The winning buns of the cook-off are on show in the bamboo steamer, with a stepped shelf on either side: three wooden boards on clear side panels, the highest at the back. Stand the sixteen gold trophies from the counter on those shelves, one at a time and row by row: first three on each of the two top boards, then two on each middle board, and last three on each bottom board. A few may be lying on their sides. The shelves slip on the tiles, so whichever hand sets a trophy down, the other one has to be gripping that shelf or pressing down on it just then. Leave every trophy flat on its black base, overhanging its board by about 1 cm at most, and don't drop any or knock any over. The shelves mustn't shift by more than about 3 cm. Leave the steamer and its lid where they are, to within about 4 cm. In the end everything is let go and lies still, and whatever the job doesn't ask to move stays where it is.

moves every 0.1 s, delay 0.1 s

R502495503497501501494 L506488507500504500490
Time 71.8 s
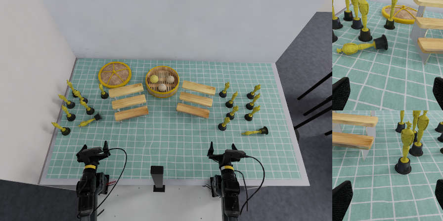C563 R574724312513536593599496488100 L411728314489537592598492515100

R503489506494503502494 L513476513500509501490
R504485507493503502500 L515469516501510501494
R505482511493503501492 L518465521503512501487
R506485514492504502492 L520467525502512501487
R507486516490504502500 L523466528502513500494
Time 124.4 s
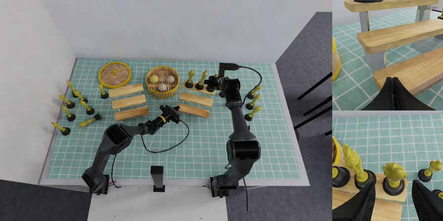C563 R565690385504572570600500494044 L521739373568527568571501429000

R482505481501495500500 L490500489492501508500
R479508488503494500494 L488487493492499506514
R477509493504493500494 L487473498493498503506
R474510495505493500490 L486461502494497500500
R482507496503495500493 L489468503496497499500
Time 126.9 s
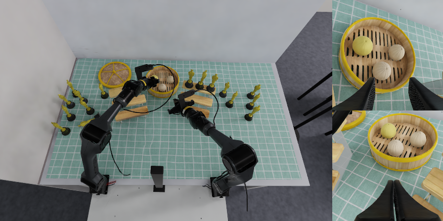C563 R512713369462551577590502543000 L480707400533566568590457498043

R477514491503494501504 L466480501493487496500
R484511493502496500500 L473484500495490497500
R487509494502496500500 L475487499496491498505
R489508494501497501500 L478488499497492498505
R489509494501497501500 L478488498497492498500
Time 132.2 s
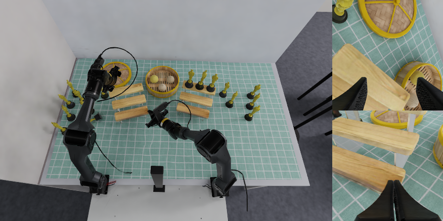C563 R476732364439539569576502565000 L432701390503586552545453576059

R494503506 L474511486495485495500
R498500503 L471513483494483495500
R499498502 L479510487495487496500
R499498501 L477511484495485496500
L473513480494483495500
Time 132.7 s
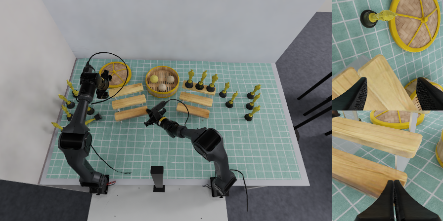C563 R475734365439539569576501565000 L421705385498589545525457586059

L480510484495487496500
L477512482495484496500
L475514478494482495500
L473516473493479494500
L470516471493477494500
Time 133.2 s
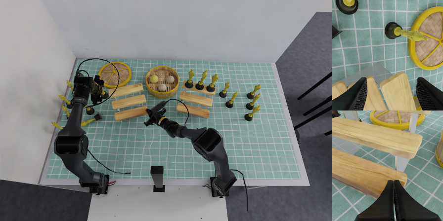C563 R475733365439539569576501565000 L411709376493593537501463593059

L472516469493477495500
L474516468493477495500
L483511478495484496500
L486510480495486497500
L487510481495487497500
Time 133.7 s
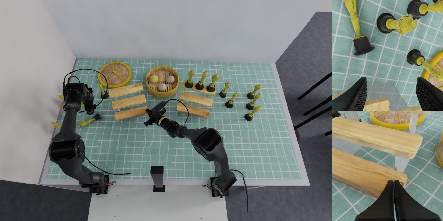C563 R475733365439539570576501565000 L401714366490596528472471592059

L488510480495487497500
L489508483496489498500
L492507486497492498500
L494506488497493499500
L495506489497494499500
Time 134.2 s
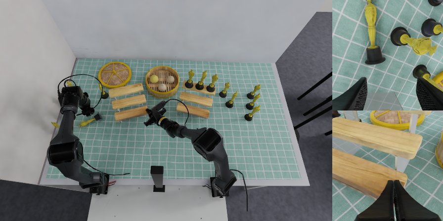C563 R475733365439539570576501565000 L397716360489597522459475588059

L495506490497494499500
L495506490498494499500
L495505491498495499500
L495505491498495499500
L497504494498497499500
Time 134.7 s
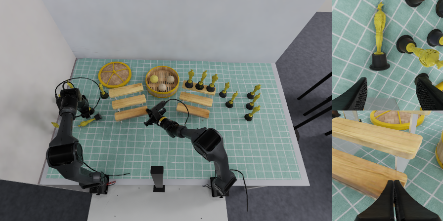C563 R475733365439538570576501565000 L395718356488597519452477585059

L498503496498498499500
L499502497
L500502498
L500502499
L500502499
L500502499
L500502499
R500505500 L494515499498500499500
R499510501 L487529498497500499500
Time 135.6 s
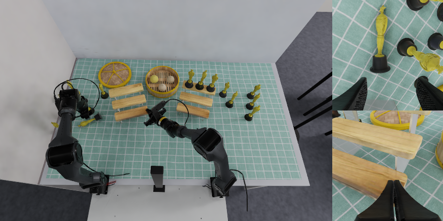C563 R475733365439538570576501565000 L394718355488598519451478584059

R499511501 L488529498497501499500
R500512500 L487534500497502499500
R500512500 L486537499497502498500
R500511500 L487535499498502498500
R500512499 L487538498498501498500
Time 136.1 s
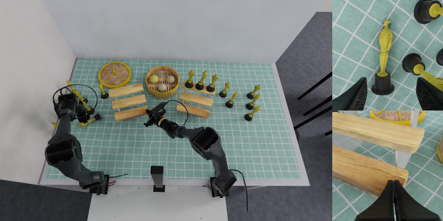C563 R475737366439538570576501565000 L387731353488598514450482585059

R501512498 L488539497498501498500
R501510498 L490534497498501498500
R503512498 L492532498499502498500
R504514497 L494530499
R504515496 L495528499499501498500
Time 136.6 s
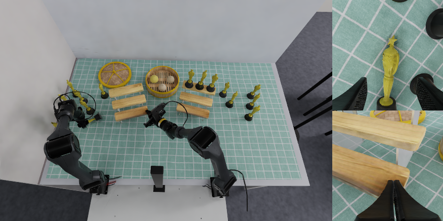C563 R474738366438535570576501565000 L383742351489599512450484585059

R505515496498499498500 L497521500
R505518495497499497500 L499518501499501498494
R506519495497500497500 L500517501500501499494
R505520494497499497500 L500518501500501499494
R505522494496499497500 L500517501
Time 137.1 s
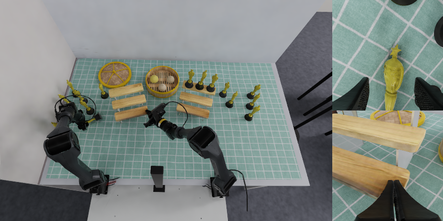C563 R474738366438532571575501566000 L381749351490599512450485585052

R506522494496499496500 L500515500
R506525492495499495500 L500512500500501499489
R507528492495499495500 L501510501499501499494
R507529491495499495500 L501508501499501499494
R507528491495499495500 L502508501499500499488
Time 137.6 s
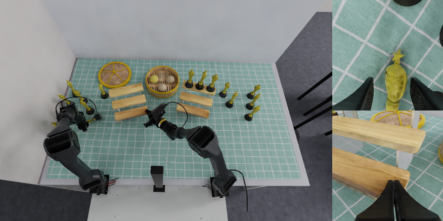C563 R474738366437530572575501566000 L381751350490599512450485585043

R507529491494499494500 L501507502500500499488
R507529492493499494500 L501507502500500499488
R508529492493499494500 L502506501500501499488
R507529491493499494500 L502506501499500499488
R507529491493499493500 L502506501499500499488
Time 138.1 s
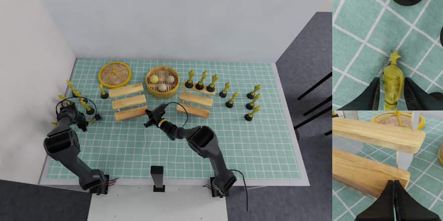C563 R474738366437530572575501566000 L381751351490599512450485585028

R507529491494499493500 L502506500499500499494
R507529491494499493500 L502506500499501499494
R508529492493500494500 L502506501499501498494
R508529492493500493500 L502506501499500498504
R508529492493500493500 L502506501
R508529492493500493500 L502506500
R508529492494499493500 L502506501
R508529492494499493500 L502506501
R508527493494500494500 L502506501
R508527493494500494500 L502506500
R508527493494500494500 L502487501500501499500
R508527493494500494500 L502468501
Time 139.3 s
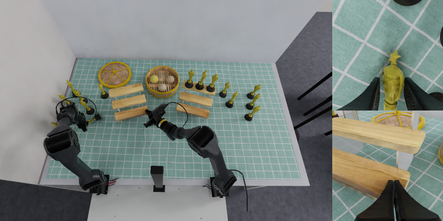C563 R474738366437530572575501566000 L381751351490599512450484585028

R508527492494499494500 L507452503503507501500
R508527492494499494500 L513442504506512504500
R507527492494500494500 L517449507509517506500
R507527492494499494500 L521459509510521507500
R507527492494499494500 L522468509510522507500
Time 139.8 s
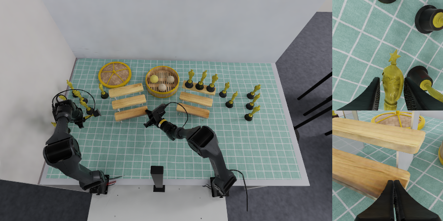C563 R474738366437529572575501566000 L384733352488597520464477590028

R508527492493500494500 L523473509510523508500
R507528492493499494500 L523475509511522508500
R507528492494499494500 L523475509512522509500
R507527492494499494500 L523474508512522509500
R507527492494499493500 L524474508512522510500
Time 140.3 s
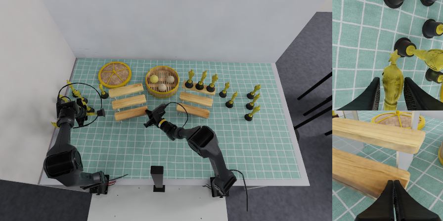C563 R474738366437529572575501566000 L392723354486592537495462593028

R507527492493500493500 L524474508512522510500
R507528492493500494500 L523475509513521510500
R507527492494499494500 L522476510513521511500
R507526493494500494500 L523476511513521511500
R508527492493500494500 L523477513513521511500
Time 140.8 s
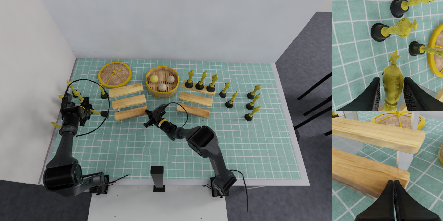C563 R474738366437529572575501566000 L401714356488584553526451583028

R508527492493500494500 L523477514514521512500
R508528493493500494500 L523477515514520512500
R508527493494500494500 L523477516515520512500
R508527492494500494500 L524477518515519512500
R507527492493500493500 L524478519515519513500
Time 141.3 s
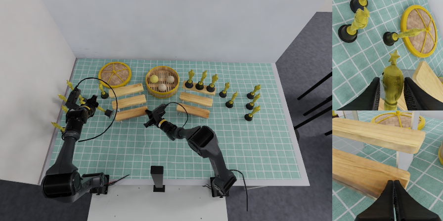C563 R474738366437529572575501566000 L410707362493571570556444561028

R508527493493500493500 L525477521515518513500
R508528493494500493500 L525477521516518513500
R508526493494499494500 L526477523517518514500
R508526493494500494500 L526479524517518514500
R508527493493500494500 L528480525516517514500
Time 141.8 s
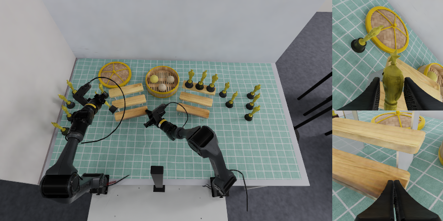C563 R474738366437529572575501566000 L419699370501555584577446534028

R507527492493499494500 L529483526516516514500
R508527492493500494500 L531484526516516514500
R507527492494500494500 L532483526517516515500
R507527492494499493500 L533483524518515515500
R508527493493500494500 L533482522518514515500
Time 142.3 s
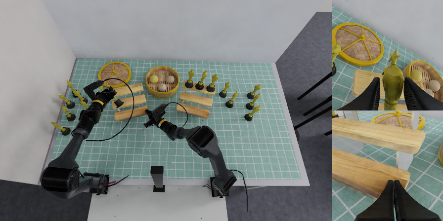C563 R474738366437529572575501566000 L430695378511540591589455509028

R508527493493500494500 L534480520519514515500
R507527492493499494500 L535480518520513515500
R507527492494499494500 L536479516520512514500
R507527492494500494500 L537478514521512513500
R507527492494499493500 L537478512521511513500
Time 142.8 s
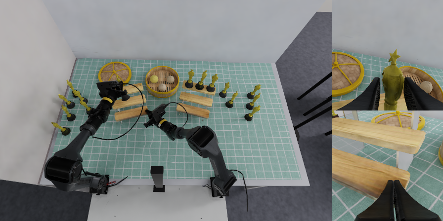C563 R474738366437529572575501566000 L445689385523519595595477482028

R507527492493499494500 L537477510522510513500
R508528492493500494500 L536480513522509513500
R507527492493500494500 L533484516520507511500
R507527492494499493500 L528487516517505508500
R508527492494500493500 L519492515512503505500
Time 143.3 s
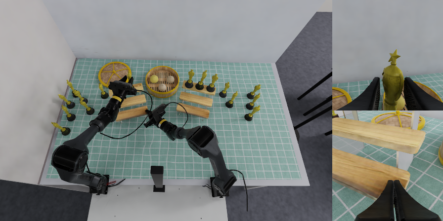C563 R474738366437529572575501566000 L456686390532503595595496469028

R507527492493500494500 L511494514509501502500
R507527492493500494500 L506496512506500500500
R508527493494500493500 L505496510505500500500
R508527493494500494500 L505496509504500500500
R508527493494500494500 L504496509504500500500
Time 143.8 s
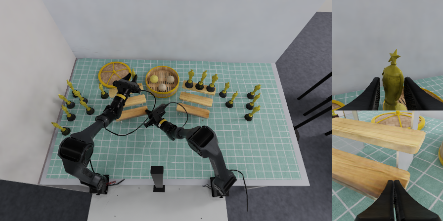C563 R474738366437529572575501566000 L459688395532499595595500468028

R508527493493500493500 L504496509504500499500
R508527493493500494500 L503496509504500499500
R508527493493500494500 L502494507504500499500
R508526493494500494500 L502493504504500499500
R508527493494500494500 L502492502504500500500
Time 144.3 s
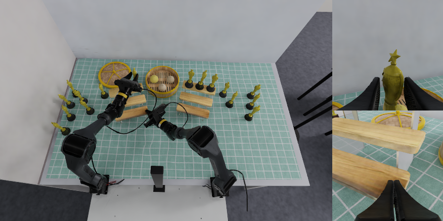C563 R474738366437529572575501566000 L460690397532499595595501468028

R508527493493500494500 L501491501504500500500
R508527493493500494500 L501492501504500500500
R508528493493500494500 L501492502504500499500
R507527492493500494500 L501492502504500499500
R507527492494500494500 L501492501503500499500
R507527492494500494500 L501492501503500500500
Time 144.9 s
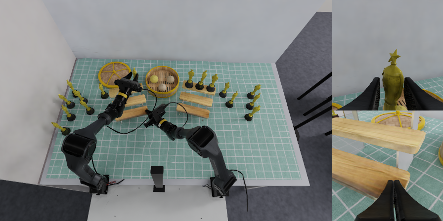C563 R474738366437529572575501566000 L460689397532498595595501468028

R508527493493500494500 L501492501503500500500
R508527493493500493500 L501492501503500500500
R508527493493500494500 L501492501503500499500
R508527493493500494500 L501492501503500499500
R508526493494500494500 L501493501
R508527493494500494500 L501494501
R508527493494500494500 L501494501
R508527493493500494500 L501494501
R508527493493500494500 L501494501
R508527492493500494500 L500495501
R507527492493500494500 L501495501
R507527492493500494500 L501495500
R508527493493500494500 L501495500
R508527493493500494500 L501495501
R508527493493500494500 L501495501
R508527493494500494500 L501495500
R508527492494500494500 L500495501
R507527492493500494500 L501498501
R508527493493500494500 L501501502
R508527493493500494500 L501502502
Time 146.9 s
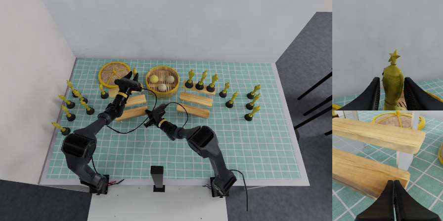C563 R474738366437529572575501566000 L460689398532497595595501468028

R508527493493500494500 L501504502
R508527492493500494500 L501505502
R507527492494500494500 L501505501
R507527492494500494500 L501507501
R508527493493500494500 L501508501
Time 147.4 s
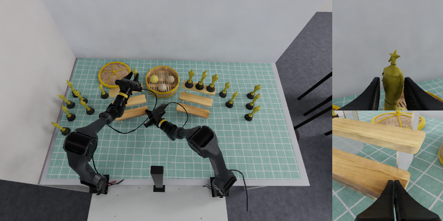C563 R474738366437529572575501566000 L460691399532496595595501468028

R508527493493500493500 L500508501
R508527493493500494500 L500507500
R508527493494500494500 L500507499
R508526493494500494500 L500507499
R508527493493500494500 L500506499
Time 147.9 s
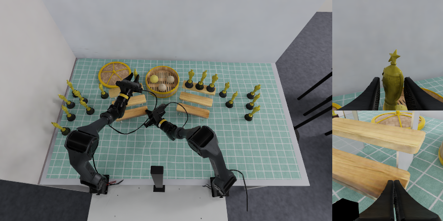C563 R474738366437529572575501566000 L460694399532496595595501468028

R508528493493500494500 L500506499
R508527493493500494500 L500505498
R507527492493500494500 L500506498
R507528492493500494500 L500508498
R507527492493500494500 L500509498
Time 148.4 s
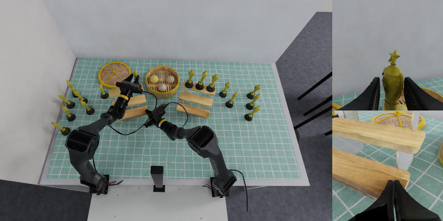C563 R474738366437529572575501566000 L460694398532495594595501467028

R508527493493500494500 L500511498
R508528493493500494500 L500512498
R508527493493500494500 L500514498
R508527493494500494500 L500500500500500500500
R508527492494500493500
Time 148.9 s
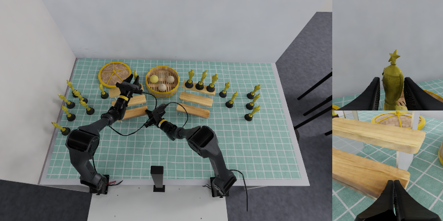C563 R474738366437529572575501566000 L460694398532493594595501467028

R508527492493500494500
R508527493493500494500
R508527493493500494500 L500502500500500500517
R508528493493500494500 L500502500500500500517
R508527492493500494500 L500501500500500500510
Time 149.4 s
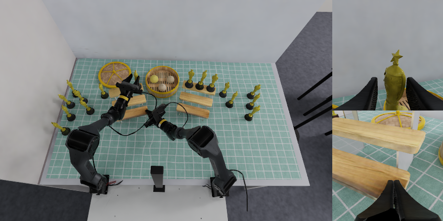C563 R474738366437529572575501566000 L460694398532493594595501467043

R508527492493500494500
R507527492494500493500
R508528493493500493500
R508527493493500494500 L495498486
R508527493494500494500 L491495472
R508526493494500494500 L491493473
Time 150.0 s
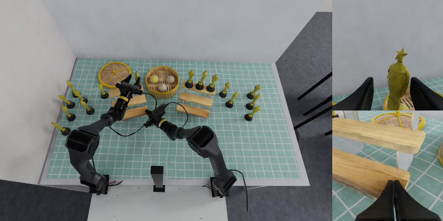C563 R474738366437529572575501566000 L459696395533496594595501467043

R508527493493500494500 L481491478500497500506
R508527493493500494500 L470493483498494501506
R508527493493500494500 L467497486497493501500
R507527492493500494500 L462502492495492501500
R507527492493500494500 L459505496493491501500
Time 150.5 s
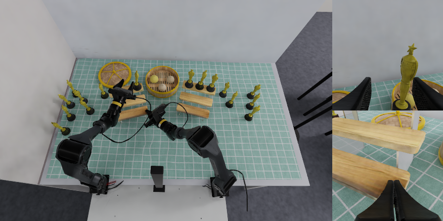C563 R474738366437529572575501566000 L449695388527499596596501474049

R508527492493500494500 L455506499492490501500
R508527493494500494500 L468504498494493501500
R508527493494500494500 L469505496494493501500
R508527493493500494500 L465505495494492501500
R508527493493500494500 L460506494493490501500
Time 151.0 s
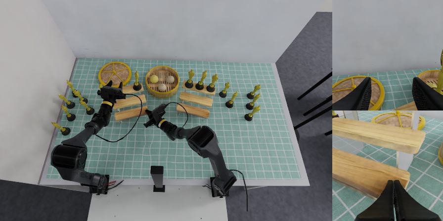C563 R474738366437529572575501566000 L432698389514510599599501486049

R508527493493500494500 L469504495494493500500
R508527492493500494500 L470505492494493500506
R507527492493500494500 L466506490493491500506
R507527492493500494500 L460506488493490500500
R508527493493500494500 L470504490494493500500
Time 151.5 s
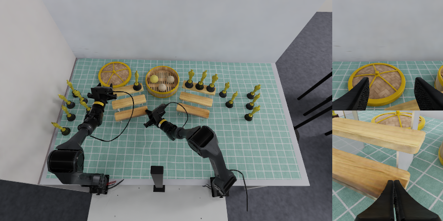C563 R474738366437529572575501566000 L416701386500521598600501500054

R508527493493500494500 L469505488494492500500
R508527493493500494500 L467505485493491500500
R508527493494500494500 L462506483492490500500
R508527493494500494500 L471505486494492499500
R507527492494500494500 L472505484495492498500
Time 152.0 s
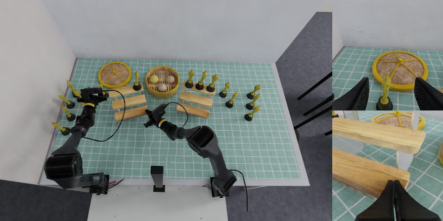C563 R474738366437529572575501566000 L403704382489530595599502511054

R508527492493500494500 L469506481494491498500
R508527493493500494500 L463507477493489498500
R508527493493500494500 L473505482494492498500
R508527493493500494500 L475505480494492498505
R508527492493500494500 L472506477494491498505
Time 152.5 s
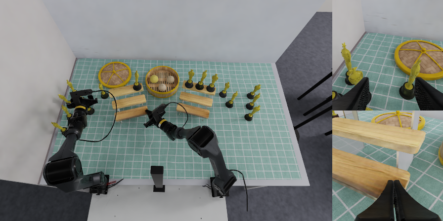C563 R474738366437529572575501566000 L391707375479539590597502522056

R508527492493500494500 L468507473492490497500
R507527492493500494500 L477505479494492498500
R508528493493500494500 L478505476494492497500
R508527493493500494500 L476504473494491497500
R508527493493500494500 L472506467493489497500
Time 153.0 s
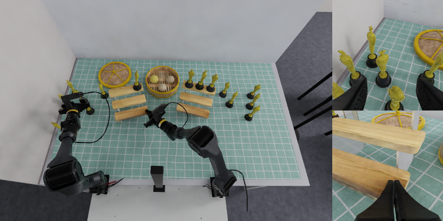C563 R474738366437529572575501566000 L379709366469548582594502535058

R507527492494500493500 L480506475495492497500
R507527492494500494500 L482506473494492497505
R508527493493500494500 L481506469494491496505
R508527493493500494500 L478507463492489495500
R508527493493500494500 L484506473495492496500
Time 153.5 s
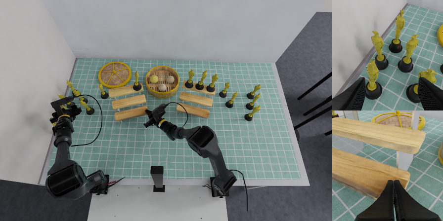C563 R474738366437529572575501566000 L369712354460558571588502547062

R508527493493500494500 L487506471495491496500
R508527493493500494500 L487506468495490496500
R507527492493500494500 L487506466494490495500
R507527492494500494500 L488506471494492496500
R507527492494500494500 L492505475495493497500
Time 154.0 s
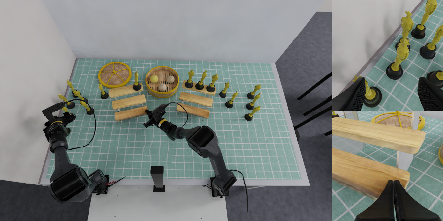C563 R474738366437529572575501566000 L363715342455566560581502558062

R508527493493500494500 L495503480497494497500
R508527493493500494500 L496501482498495498500
R508528493493500494500 L497502484498496498500
R508527493493500494500 L498502486498497498500
R508527492493500494500 L499501488499497498500
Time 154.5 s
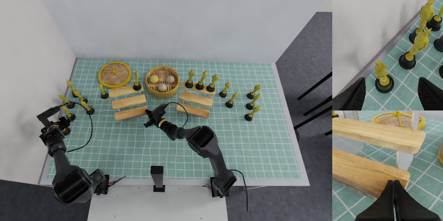C563 R474738366437529572575501566000 L361716335454570554577502564062

R508527492493500494500 L500501490499497499500
R507527492493500494500 L500501490499497499500
R508528493493500494500 L499501490499497498500
R508527493493500494500 L499501492
R508527493493500494500 L500500495
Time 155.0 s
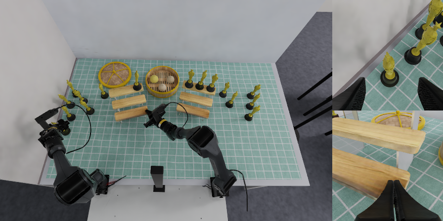C563 R474738366437529572575501566000 L360717331453573551575502566062

R507527492493500493500 L501498499
R507527492494500494500 L501498499
R508527493494500494500 L501498499
R508526493494500494500 L501498500
R508527493493500494500 L501498500
R508528493493500494500 L501498500
R508527493493500494500 L501498499
R508527493493500494500 L500498499
R508528492493500494500
R507527492493500494500
R507527492493500494500
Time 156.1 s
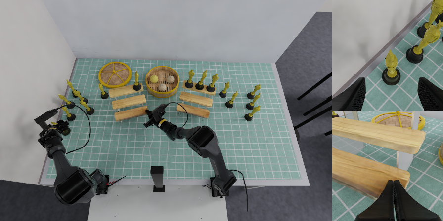C563 R474738366437529572575501566000 L360717331453572551575502566062

R508527493493500494500 L494510507
R508527493493500494500 L488522514
R508527493493500494500 L483531519
R507527492494500494500 L482536520
R508527493494500494500 L483533519500500501496
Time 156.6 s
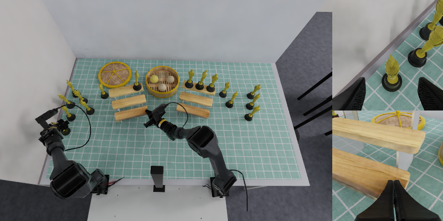C563 R474738366437529572575501566000 L356724336453572551575502566062

R508527493493500494500 L484531517
R508527493493500494500 L490521512501500500488
R508528493493500494500 L495512508500501500488
R508527492493500494500 L499506504500501500488
R507527492493500494500 L500505503500501500488
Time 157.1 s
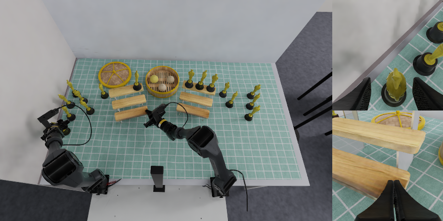C563 R474738366437529572575501566000 L352732340453572551574502567046

R507527492493500494500 L499504503500500500488
R508527493493500494500 L499504503500500500488
R508527493493500494500 L500504502500500500488
R508527493493500494500 L500504503500501500488
R508527492494500494500 L500504503500501500488
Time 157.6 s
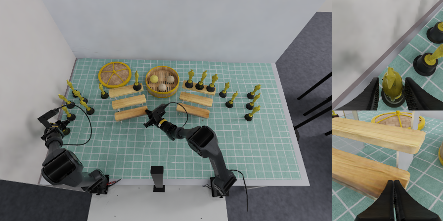C563 R474738366437529572575501566000 L351732340453572551574502567030

R507527492494500494500 L500504503500501500494
R508528492493500494500 L502486503500501500494
R508527493493500494500 L504468503500501500494
R508527493493500494500 L519455509500506500504
R508527493493500494500 L532449516501510500500
